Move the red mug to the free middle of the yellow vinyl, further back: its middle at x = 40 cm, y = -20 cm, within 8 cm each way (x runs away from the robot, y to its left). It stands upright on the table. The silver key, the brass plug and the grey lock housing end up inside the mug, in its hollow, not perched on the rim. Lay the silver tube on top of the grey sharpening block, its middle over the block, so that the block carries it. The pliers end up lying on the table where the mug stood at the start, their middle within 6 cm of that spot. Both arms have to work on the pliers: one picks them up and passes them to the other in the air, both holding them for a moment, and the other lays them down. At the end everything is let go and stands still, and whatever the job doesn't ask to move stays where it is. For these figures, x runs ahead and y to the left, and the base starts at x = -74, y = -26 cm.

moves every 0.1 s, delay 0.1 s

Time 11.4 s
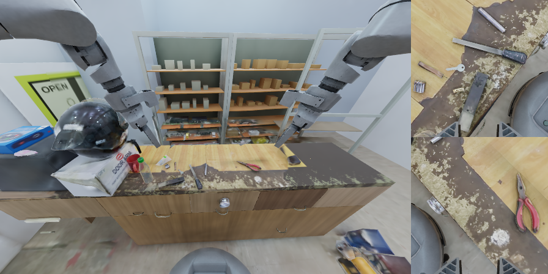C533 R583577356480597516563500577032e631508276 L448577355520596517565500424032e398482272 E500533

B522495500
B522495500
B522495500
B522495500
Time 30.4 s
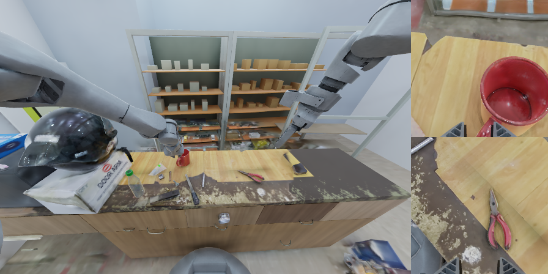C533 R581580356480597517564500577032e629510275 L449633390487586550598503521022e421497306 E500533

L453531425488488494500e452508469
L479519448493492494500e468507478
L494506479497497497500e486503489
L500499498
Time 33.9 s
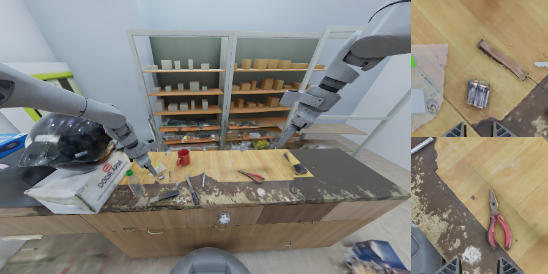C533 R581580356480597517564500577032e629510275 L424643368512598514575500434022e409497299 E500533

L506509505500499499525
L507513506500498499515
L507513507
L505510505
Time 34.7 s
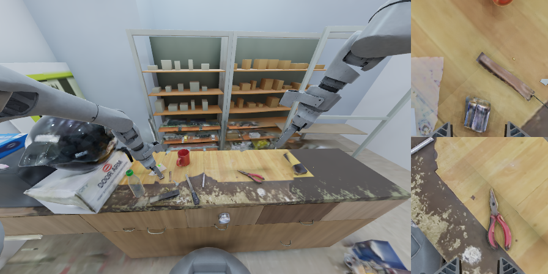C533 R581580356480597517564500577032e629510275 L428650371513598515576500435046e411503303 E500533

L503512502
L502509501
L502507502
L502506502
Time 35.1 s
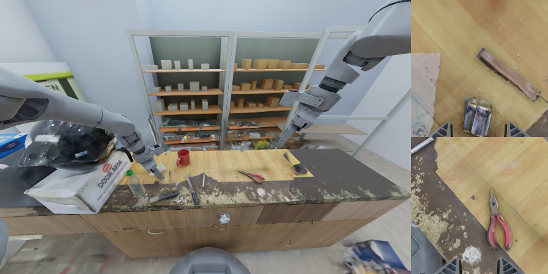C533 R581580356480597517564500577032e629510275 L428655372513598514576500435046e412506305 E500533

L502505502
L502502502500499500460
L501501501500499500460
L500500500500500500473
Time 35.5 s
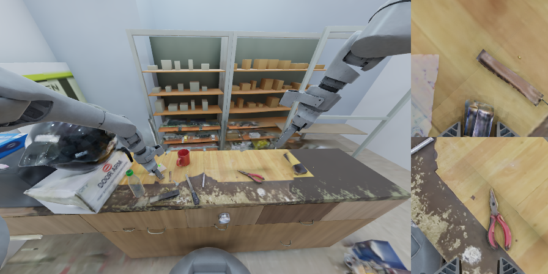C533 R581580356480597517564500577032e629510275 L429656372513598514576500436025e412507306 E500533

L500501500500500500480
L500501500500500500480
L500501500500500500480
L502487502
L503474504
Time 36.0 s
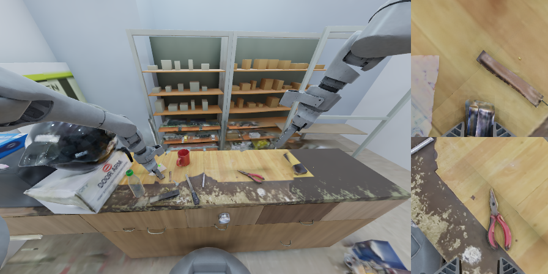C533 R581580356480597517564500577032e629510275 L429656372513598514576500436021e413506306 E500533

L516465517502506502481
L527463529503512505481
L533464537504515507481
L533466538504514507490
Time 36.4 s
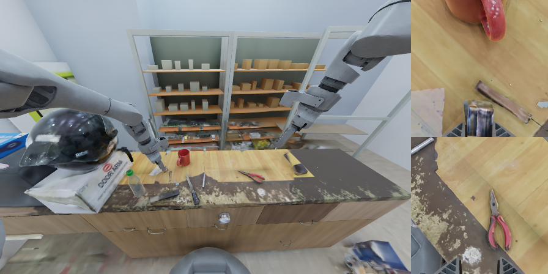C533 R581580356480597517564500577032e629510275 L436643380510598515569504428020e419500307 E500533

L533467538503514506490
L533467538503514507490
L534468538504514507490
L535469537503514507490
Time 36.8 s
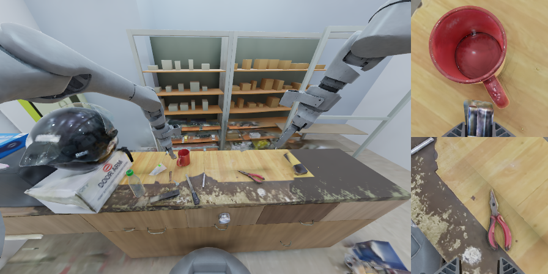C533 R581580356480597517564500577032e629510275 L448630395504598518554513417020e436497312 E500533

L535469537503514506490
L537469537504515506490
L524482522502509503490
L511494508501503501490
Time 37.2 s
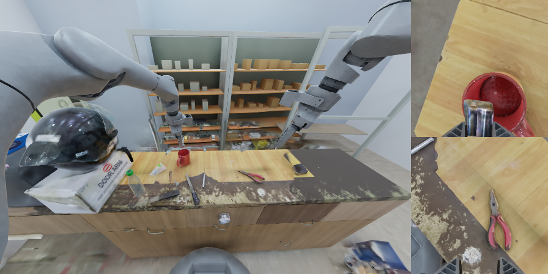C533 R581580356480597517564500577032e629510275 L460618409500598522536520409020e451498314 E500533

hold
hold
hold
hold
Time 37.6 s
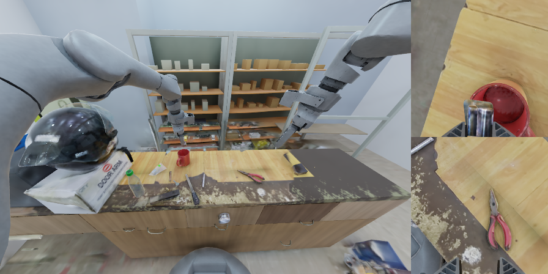C533 R581580356480597517564500577032e629510275 L462618410500597522535521409020e454499314 E500533

L500506500
L500512500
L501516499
L502517499
L503517500
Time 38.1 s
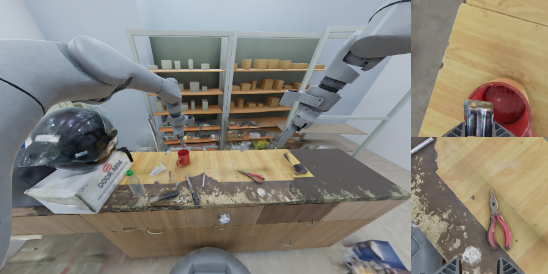C533 R581580356480597517564500577032e629510275 L461622410499597523535522409020e454501315 E500533

L503512500
L503511500
L502513501
L502516500
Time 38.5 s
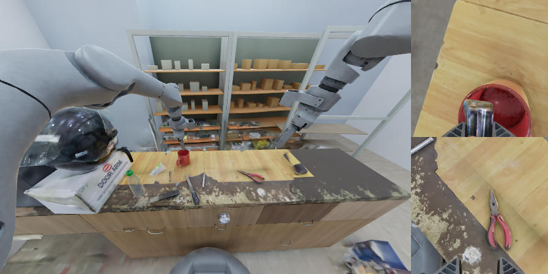C533 R581580356480597517564500577032e629510275 L461627410499597523535521409020e454504316 E500533

L502516500
L503516500
L503511500
L503512499
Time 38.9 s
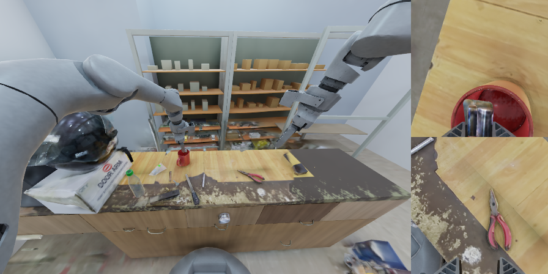C533 R581580356480597517564500577032e629510275 L461632410499597523535522409019e454508317 E500533

L503514500500501500482
L502516500
L501516500
L500516500
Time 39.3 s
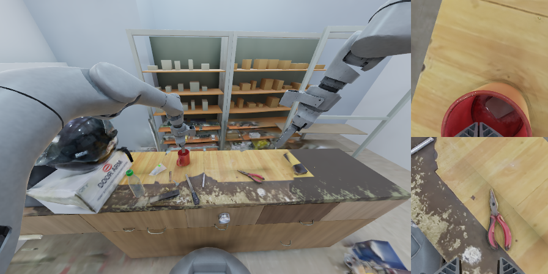C533 R581580356480597517564500577032e629510275 L462637410499597523534521409000e455511318 E500533

L500500500
L500500500
hold
L499502500
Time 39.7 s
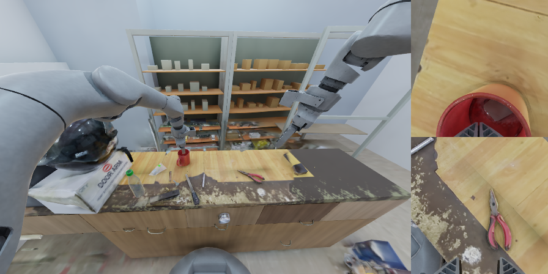C533 R581580356480597517564500577032e629510275 L462639410499597523534521408000e455512318 E500533

hold
hold
L499500501500500500525
L499500501500500500525
L500501500500500500519
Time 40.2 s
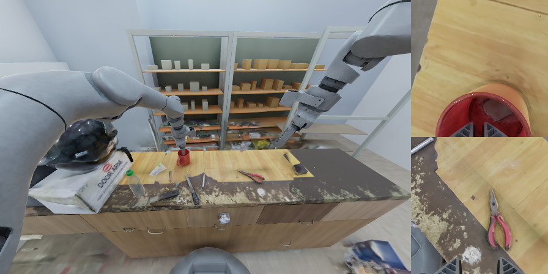C533 R581580356480597517564500577032e629510275 L462639410499597523534521409014e455512318 E500533

hold
hold
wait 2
L500487500
L500474500
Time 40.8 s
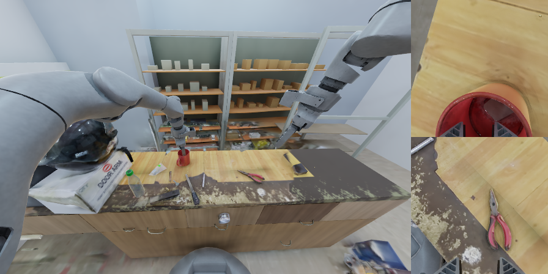C533 R581580356480597517564500577032e629510275 L462639410499597522534521408023e455511318 E500533

L499465502
L498464502
L498477501
L498489501
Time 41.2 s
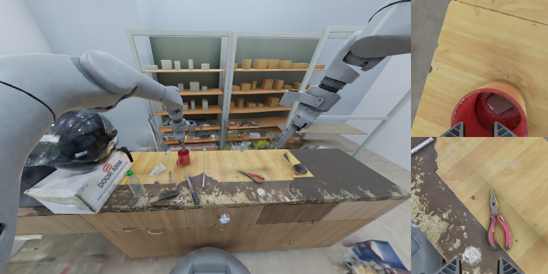C533 R581580356480597517564500577032e629510275 L463628410500597522534521408023e454505316 E500533

L498497500
L498499500
L498499500
L498499500
L498499500
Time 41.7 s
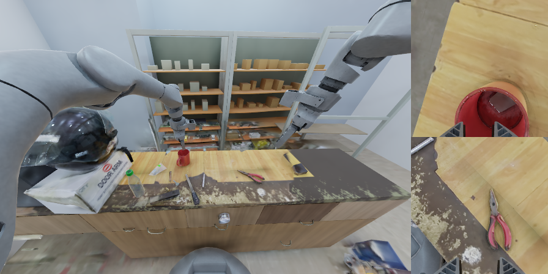C533 R581580356480597517564500577032e629510275 L462627410499597523534521408023e454504316 E500533

hold
hold
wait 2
L499499500500502500500e499499500
L496498500501507501500e494496499
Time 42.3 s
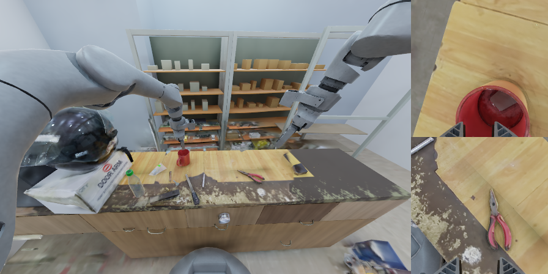C533 R581580356480597517564500577032e629510275 L462627410499597523534521408023e453504316 E500533

L495496499501515503500e487491497
L492496493500521504500e481488496
L494497482498527503500e476485494
L494499470496531503500e472483491
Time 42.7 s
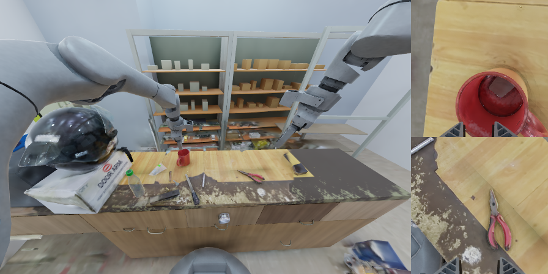C533 R581580356480597517564500577032e629510275 L458626408499597523511523403023e448500315 E500533

L495501458493533503500e470483490
L494504446491534504500e470484488
L492505439490534503500e471484487
L492504436490531502500e474486486
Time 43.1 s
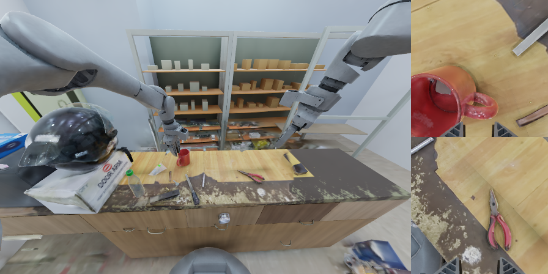C533 R581580356480597517564500577032e629510275 L455627390501599513464512408023e437494311 E500533

L492502441491527502500e478488487
L493501453493521502500e483491490
L495500470495512501500e489495494
L499500486497505500500e495498497
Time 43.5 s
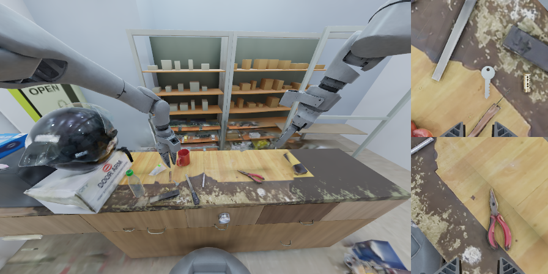C533 R581580356480597517564500577032e629510275 L451629370500600501435501424023e430490306 E500533

L500500496
hold
hold
hold
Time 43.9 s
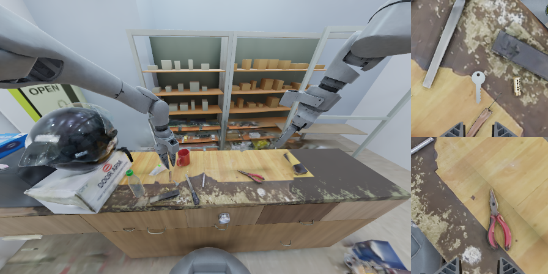C533 R581580356480597517564500577032e629510275 L451629368500600500433500426023e429489306 E500533

hold
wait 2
L501506499
L501513499
L502518499
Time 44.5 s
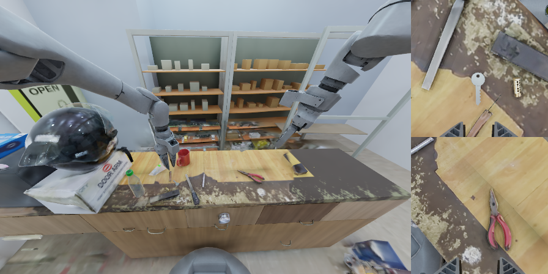C533 R581580356480597517564500577032e629510275 L451630367500600500432500426023e429490306 E500533

L501519499
L501519499
L501520499
L500519499
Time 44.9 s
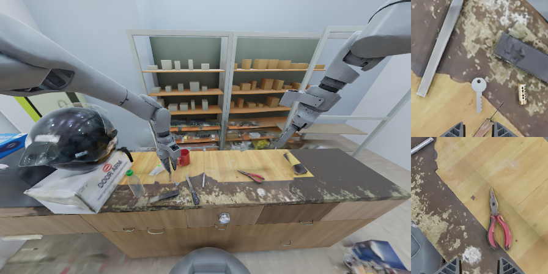C533 R581580356480597517564500577032e629510275 L452637367500600500432500426023e430494309 E500533

L500517499
L500515499
L500515499
L500515499
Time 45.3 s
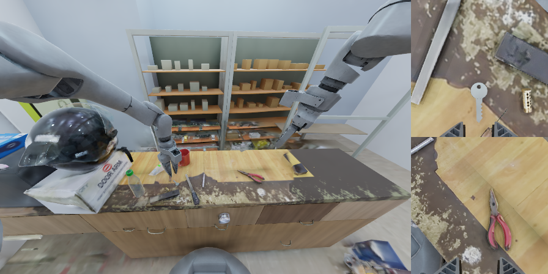C533 R581580356480597517564500577032e629510275 L453643367500600499432500426023e431497311 E500533

L500514499
L500512500
L499511500
L500511500
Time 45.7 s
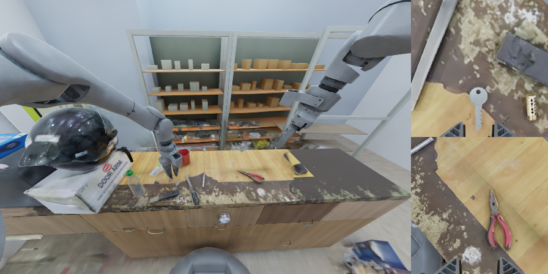C533 R581580356480597517564500577032e629510275 L453648366500600499432500426023e431500312 E500533

L500510500
L500510500
L500509501
L500508501
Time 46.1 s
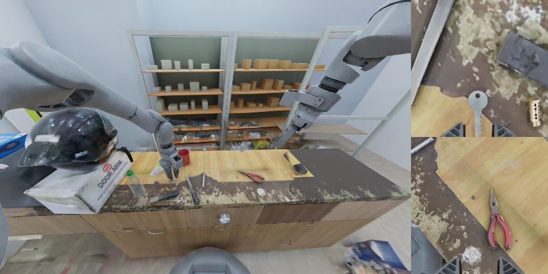C533 R581580356480597517564500577032e629510275 L453652366500600499432500426023e432503313 E500533

L500508501
L500507501
L501507501
L501507501
